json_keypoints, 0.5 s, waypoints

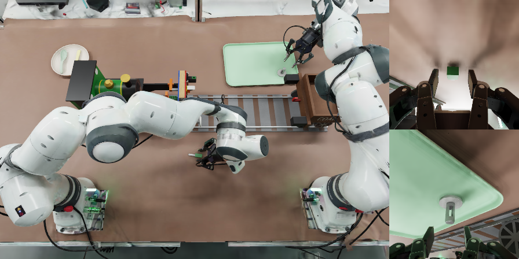R 622 -443 78, -47 54 -70, -72 -69 -4, 44. L 165 7 19, 11 61 -78, -99 15 -2, 44. Camera -92 21 1039, 35 1 -94, 0 -100 -1
{"right": {"points": [678.8, -507.8, 161.6, 645.0, -421.2, 79.2, 598.6, -465.7, 76.6]}, "left": {"points": [151.6, -66.3, 112.6, 133.0, 11.9, 18.0, 196.0, 2.4, 19.2]}}

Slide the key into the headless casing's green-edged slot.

{"right": {"points": [678.8, -507.8, 161.6, 644.8, -421.4, 79.1, 598.7, -465.6, 76.6]}, "left": {"points": [151.0, -65.7, 110.3, 132.2, 11.9, 15.3, 195.2, 2.5, 16.4]}}
